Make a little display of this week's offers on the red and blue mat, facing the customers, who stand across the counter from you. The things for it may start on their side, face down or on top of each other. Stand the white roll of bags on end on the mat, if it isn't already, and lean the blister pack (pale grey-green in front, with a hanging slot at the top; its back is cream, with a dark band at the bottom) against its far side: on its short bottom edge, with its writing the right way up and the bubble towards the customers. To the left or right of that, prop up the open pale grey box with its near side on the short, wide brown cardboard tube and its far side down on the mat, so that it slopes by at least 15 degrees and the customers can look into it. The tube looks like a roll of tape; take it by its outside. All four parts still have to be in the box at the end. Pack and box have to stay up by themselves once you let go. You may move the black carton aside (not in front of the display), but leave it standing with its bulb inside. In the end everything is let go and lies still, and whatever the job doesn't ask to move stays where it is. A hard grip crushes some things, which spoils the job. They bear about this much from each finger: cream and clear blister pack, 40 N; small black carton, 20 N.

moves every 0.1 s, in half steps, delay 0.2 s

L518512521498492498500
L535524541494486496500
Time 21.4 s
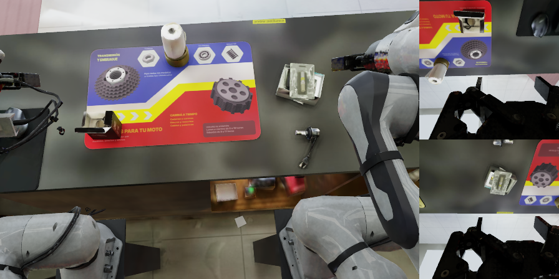C571 R584670355498588547400502492088e575623205 L390669344497589546400499495088e410622198

L549532558492482497500
L531518540494488496500
L529514534496488496500
L535520537496484494500
L546530555492482497500
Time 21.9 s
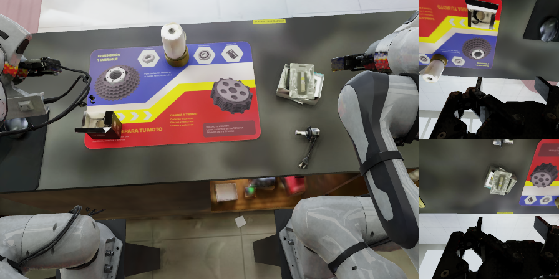C571 R584670355498588547400502492088e575623205 L398675354495591540402502482088e411612209

L531520542494490498500
L527514534496490498500
L533520536496484496500
L546532553492482497500
L529522544494488496500
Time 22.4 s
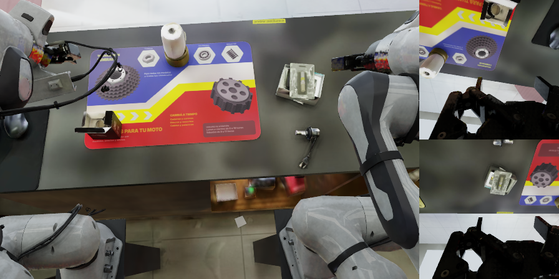C571 R584670355498588547400502492088e575623205 L408681364493594535405504470088e413605223

L525514536496488496500
L533518536496484496500
L548530552492482497500
L529522544494488496500
L523516536496488498500
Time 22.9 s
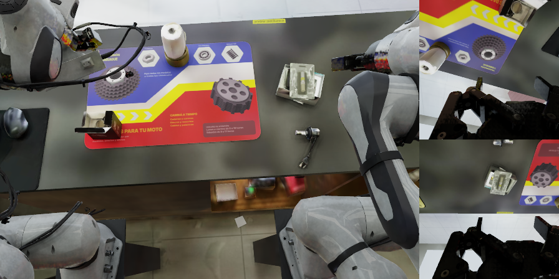C571 R584670355498588547400502492088e575623205 L417687373492595529409505458088e415600237

L531518536496484496500
L548530550492482497500
L527522542494488498500
L523516536494488498500
L533518538494484496500
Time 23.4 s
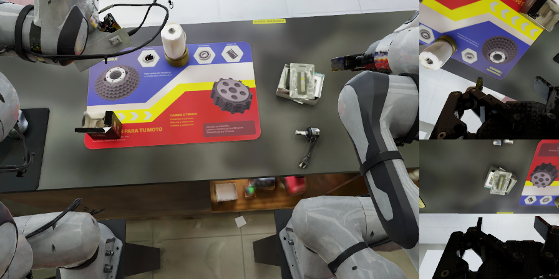C571 R584670355498588547400502492088e575623205 L427694386492597522416505446088e415597257

L546530553492484497500
L529524542494490498500
L525516534494488498500
L533516538494484496500
L546530553492482497500
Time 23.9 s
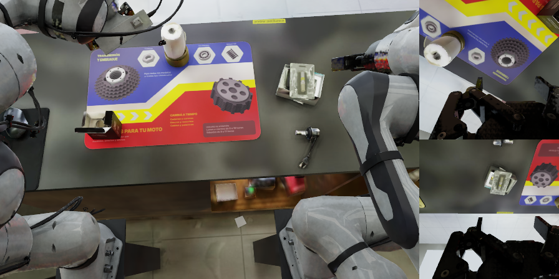C571 R584670355498588547400502492088e575623205 L434699395493598516424505435088e415599274

L529524540494488498500
L525516536496488498500
L535514537494484496500
L548532552492484497500
L531526540494490498500
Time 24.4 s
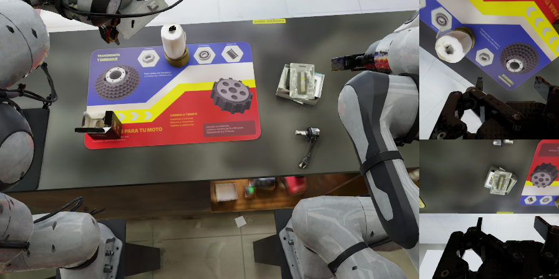C571 R584670355498588547400502492088e575623205 L443704404495599511432504426088e414603287

L525516536496488498500
L531514538494484496500
L544528551492484495500
L531526540494488496500
L520512531496490498500
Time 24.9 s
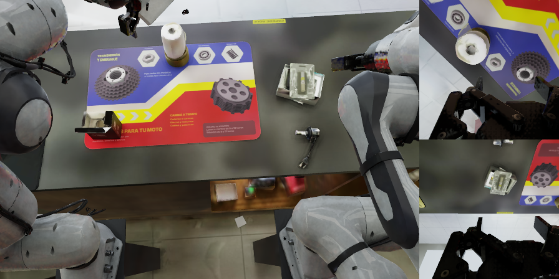C571 R584670355498588547400502492088e575623205 L454712416498600503444501417088e416611303

L520504523496490500500
L524514526496492498500
L518516525496494498500
L509508517498494500500
L509502511498494500500
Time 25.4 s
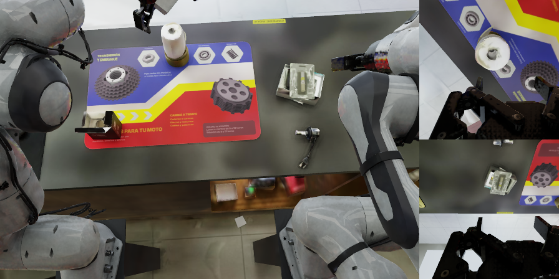C571 R584670355498588547400502492088e575623205 L459716423500600500450500413088e418619313

L511506511
L507508512498496500500
L507506512
L509506511498496498500
L507504508
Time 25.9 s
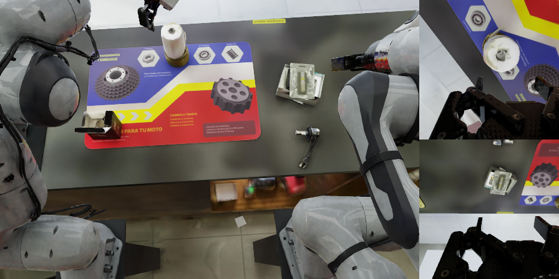C571 R584670355498588547400502492088e575623205 L461717425500600499453499412088e419623316

L500502504
hold
hold
hold
hold
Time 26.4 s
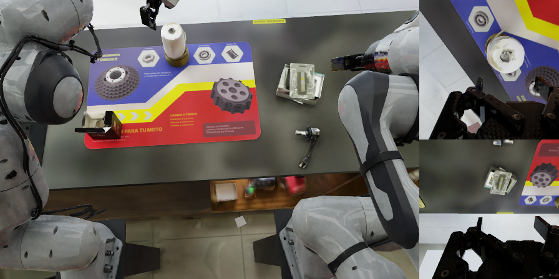C571 R584670355498588547400502492088e575623205 L462717426501600498455499411088e420625318

L509522489500500506500
L521546480501500510500
L519538485503500508500
L512532493
L500526494502500504500
L507530491
L514528495
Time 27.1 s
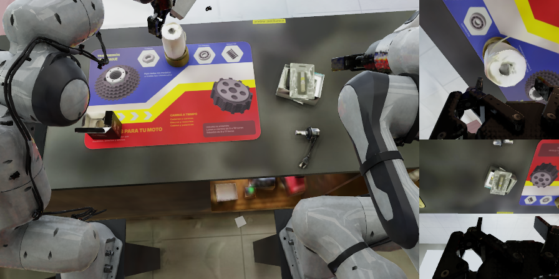C571 R584670355498588547400502492088e575623205 L465726423496600498454496411088e423625318

L504522500
L502524498
L504516498
L504510500
L502510500
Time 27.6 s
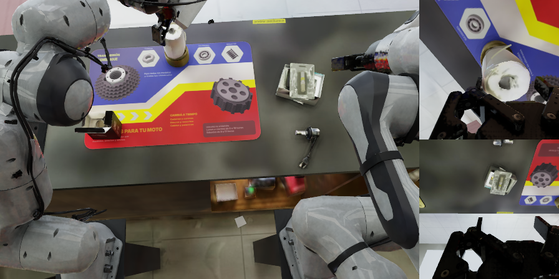C571 R584670355498588547400502492088e575623205 L468732421495600499454496411088e424626318

L502516500
L504518500
L502518498
L502514498
L500508498500498502460
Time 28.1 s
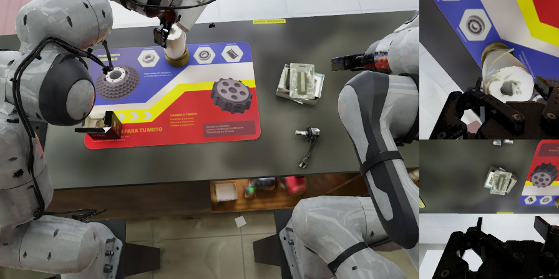C571 R584670355498588547400502492088e575623205 L468734421495600499454497411088e424627319

L500502500500498502460
L498502500500500502460
L498504498498500500460
L498506496498500500460
L498506498498500500460
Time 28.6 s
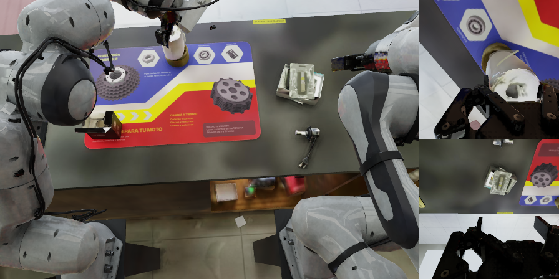C571 R584670355498588547400502492088e575623205 L468735421494600499455497411067e424627319

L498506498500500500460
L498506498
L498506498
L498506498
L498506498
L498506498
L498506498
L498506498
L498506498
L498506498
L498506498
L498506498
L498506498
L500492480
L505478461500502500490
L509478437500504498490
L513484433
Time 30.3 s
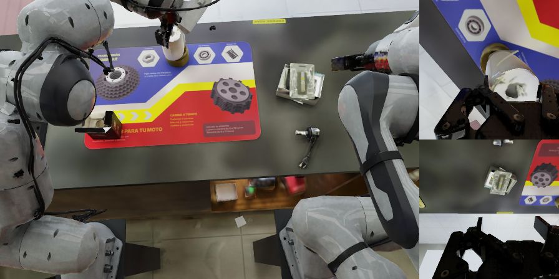C571 R584670355498588547400502492088e575623205 L468734417494600498454496411067e424625317

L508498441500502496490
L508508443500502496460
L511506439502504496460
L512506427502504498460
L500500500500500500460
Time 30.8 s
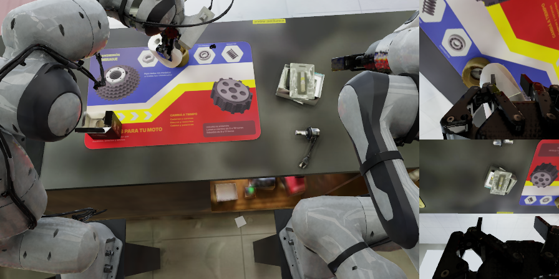C571 R584670355498588547400502492088e575623205 L471733402496600498451497413042e423617309

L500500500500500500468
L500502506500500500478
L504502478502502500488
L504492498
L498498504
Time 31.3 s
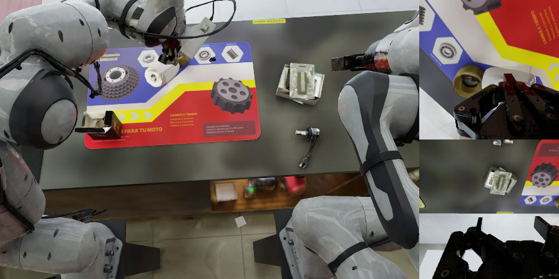C571 R584670355498588547400502492088e575623205 L472733397496600499451497413000e423614305

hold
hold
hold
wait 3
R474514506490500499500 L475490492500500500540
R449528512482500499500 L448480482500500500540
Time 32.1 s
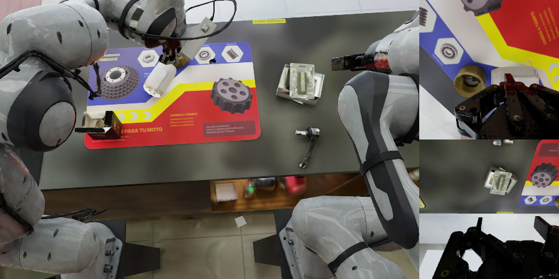C571 R584670355498588547400502492088e575622207 L472733398497600499451497413000e422612303

R431532519476500500500 L432474473500500498540
R459516515486500501500 L460484481500500498540
R461516509486500499500 L467488483500500498540
R450524508484500499500 L456484481500500500540
R431534515476502500500 L434474475500500498540
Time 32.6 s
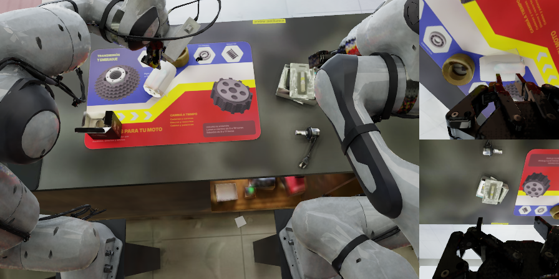C571 R573676358499594534400502492088e575614216 L461729394497600499451498413034e419608297

R459518517486502501500 L456482481500500498540
R463516513486500499500 L467488483500500498530
R450522508484500499500 L458486481500500500522
R431534515478502500500 L436474475502498498512
R457520517486502499500 L456480481
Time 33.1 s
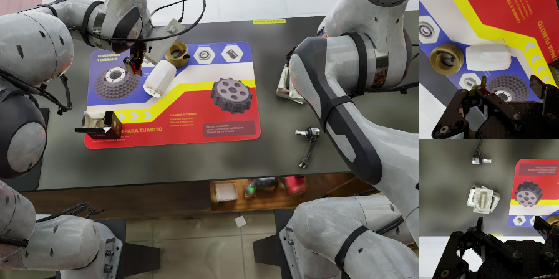C571 R561682360499598520400501492088e575606228 L449725390497600499450497413080e416604290

R463516511492502499500 L465486483
R450520508492504499500 L456486481
R431534513488504499500 L436476475
R457524517492502501500 L458482479
R463518515498504500500 L467486483
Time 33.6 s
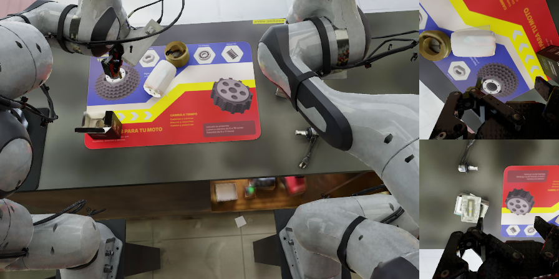C571 R545691364501600507400501494088e572600243 L434719384498600500451499413088e414600280

R453522510500508500500 L456484481
R431534513500508498500 L434474475
R455524516 L458480481
R463518515502506500500 L467486483
R455522516506510500500 L456486481
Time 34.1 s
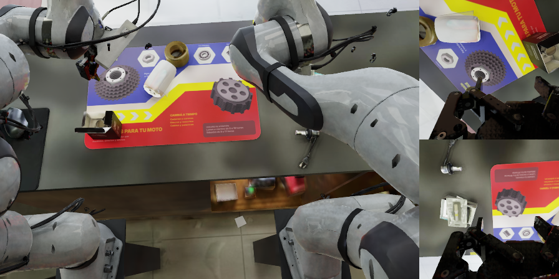C571 R534696367501600505400501498088e570598253 L423714380498600500451499413088e413598272

R433534517508512497500 L436476473
R457524513506508498500 L460482481
R463518515506506498500 L467486483500502496500
R455522517506510500500 L456484481
R433538517508512497500 L434476475
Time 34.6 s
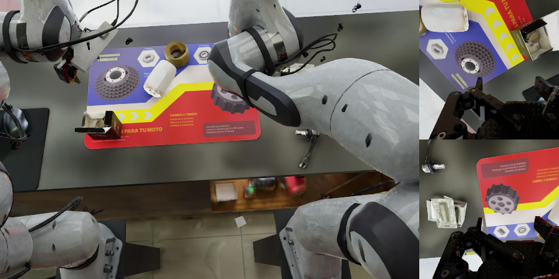C571 R522702370503599510400502506088e567597262 L412710376498600500450499413088e412597265

R457524513506506498500 L460482481
R463518515506506498500 L469486482
R453522518508510499500 L456484481
R433536519508512497500 L436474475
R459526515506508498500 L458482481
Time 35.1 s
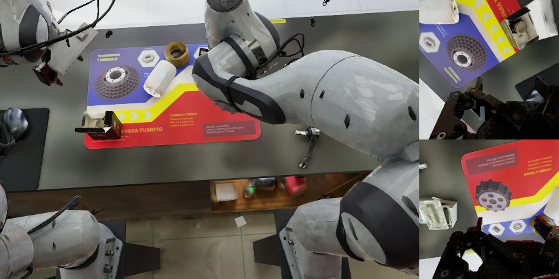C571 R508709374505599516401503515088e564598271 L399705371499600500450499413088e411597260

R465516517506508498500 L467486483
R453520518508510499500 L454484481502500500500
R431536517508510497500 L434474475
R457526515504506498500 L458482479
R463520517506508498500 L467486483
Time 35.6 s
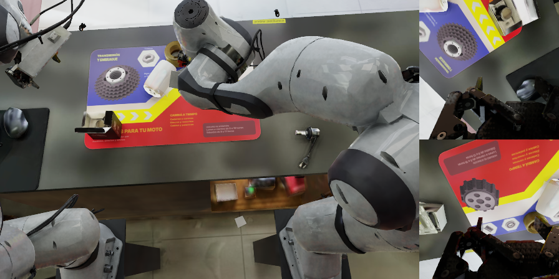C571 R496715377507598520403503522088e562600282 L387701367499600501451500413088e410597255

R453520516508510497500 L457484483
R433534515510510497500 L436476475500500498500
R457524515506508498500 L461482483
R465518519506508498500 L492494495
R453520516508510497500 L506502502
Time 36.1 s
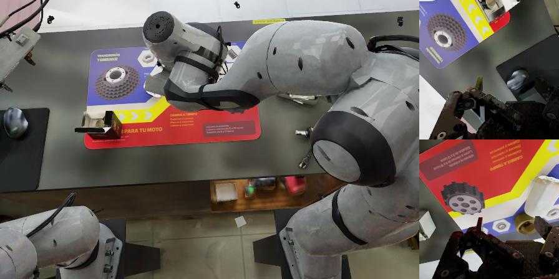C571 R483723380510596525405503530088e557605296 L374696362500600501451501413088e410597251

R433536517508512497500
R457526515506508498500
R463518519506506500500
R453520518508510499500
R437534517508510497500
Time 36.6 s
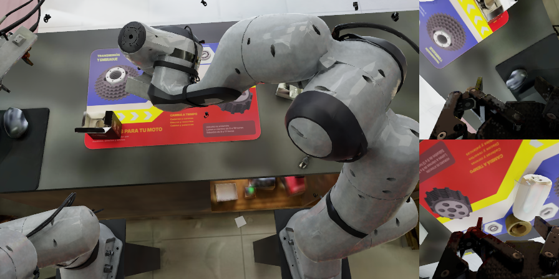C571 R471729384514594530407502538088e549613307 L374696362500600501450501413088e410597251

R455526516506508496500
R469512516506506498500
R475508512506506500500
R469516508504506500500
R475516510
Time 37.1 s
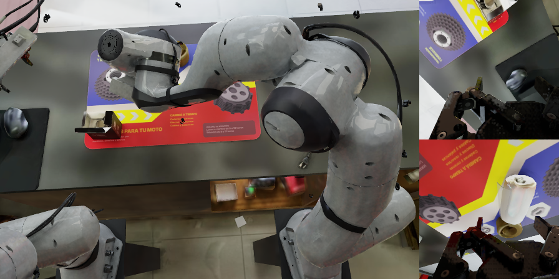C571 R460734387517593533410501544088e542620312 L374696362500600501450501413088e410597251

R481508512504504498500
R487506507
R486508503
R488506507502502500500
R489506509
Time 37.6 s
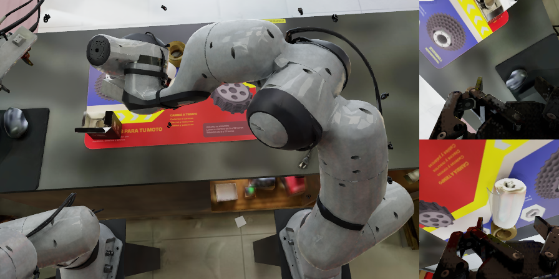C571 R455737388519592535411501546088e537624314 L374696362500600501450501413088e410597251

R486506505502504500500
R490504503
R496500504
hold
hold
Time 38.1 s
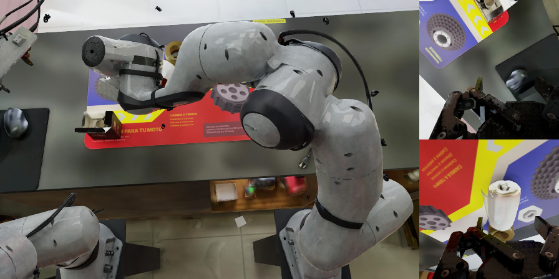C571 R452739389519592535412500548088e535628315 L374696362500600501450501413088e410597251

hold
R502528506
R505554512502498498500
R503568514
R501554512
R501526508
R500522504
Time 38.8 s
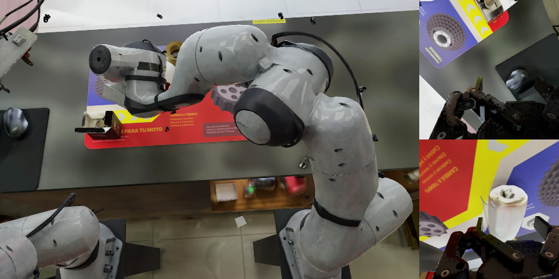C571 R454749390520591536412501548088e533631318 L374696362500600501450501413088e410597251

R500524504
R498526504
R498516504
R498510502
R500510502
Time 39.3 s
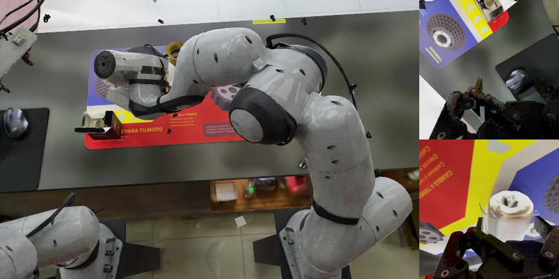C571 R454756391520591536412501548088e531635319 L374696362500600501450501413088e410597251

R500516502
R500516504
R498514502
R498508502
R498504502500500500460
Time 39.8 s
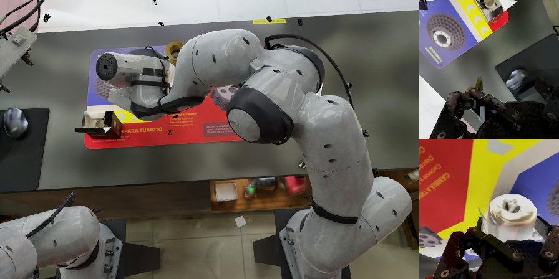C571 R454759392520591536412501548088e530636320 L374696362500600501450501413088e410597251

R498500502500500500460
R498500500500500500460
R500502500500500500460
R502504500500500500460
R502504500500500500460
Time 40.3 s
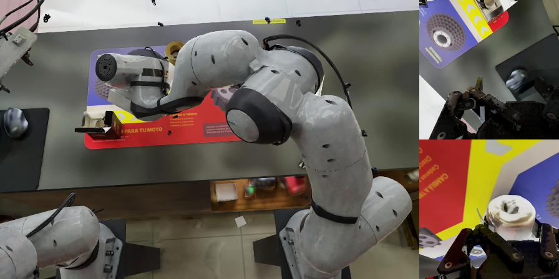C571 R454759392520591536412501548069e530637320 L374696362500600501450501413088e410597251

R502504500500500500460
R502504500
R502504500
R502504500
R502504500
R502504500
R502504500
R502504500
R502504500
R502504500
R502504500
R502504500
R502504500
R504486498494500504490
R506466494490500507490
R511460487479500512490
R511462483475500514490
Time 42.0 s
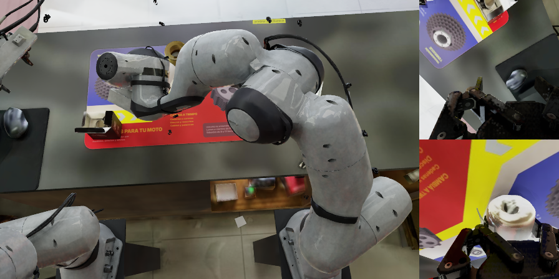C571 R454758392519592534412500548069e531636320 L374696362500600501450501413088e410597251

R513476481469500518490
R515480481469500518490
R512478475465500519490
R510476477465500519490
R512478477465500521490
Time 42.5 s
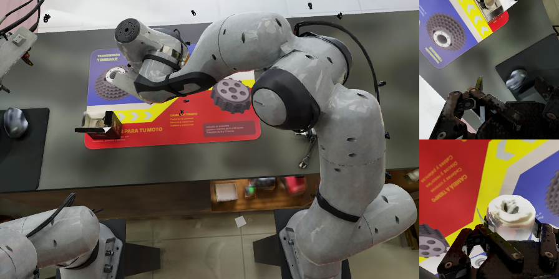C571 R458751387503600507413500549069e544631324 L374696362500600501450501413088e410597251

R512480479467500521490
R512480477467500521490
R508478475467500519490
R508478477465500519490
R510478479465500521490
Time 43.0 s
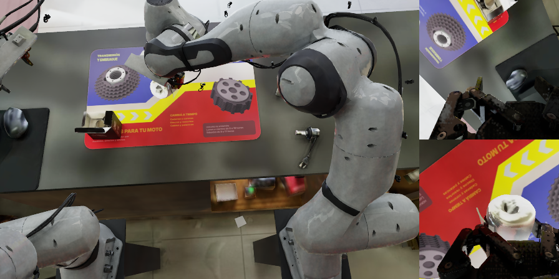C571 R461748383487597480413499550069e555632330 L374696362500600501450501413088e410597251

R511478481465500521490
R510476479467500521490
R508476479467500521490
R508474479467500521490
R513476481465500521490
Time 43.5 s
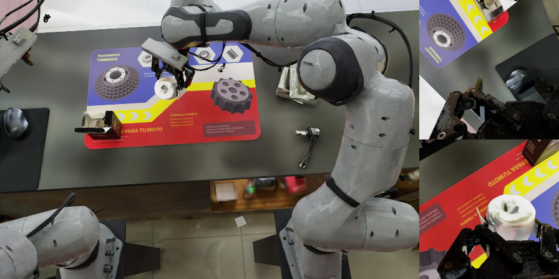C571 R465743377469581451414499551069e565639336 L374696362500600501450501413088e410597251

R511474481465500521490
R509476481467500521490
R509476481467500519490
R509482483471500518490
R507488485473500516490
